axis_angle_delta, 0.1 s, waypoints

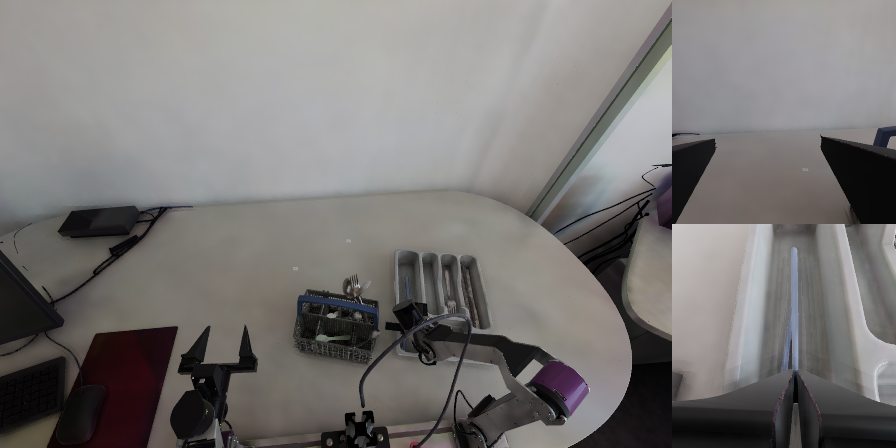R 296 -205 33, 58 -12 -80, -20 -98 0, 3. L 236 284 224, 100 -6 3, -6 -100 -2, 87. Camera -56 38 906, 66 -4 -75, -8 -100 -2

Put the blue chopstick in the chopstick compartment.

right position: -0.2 0.1 -0.5; rotation: 0.90 -0.28 -0.32 0.5; gripper: 0.0
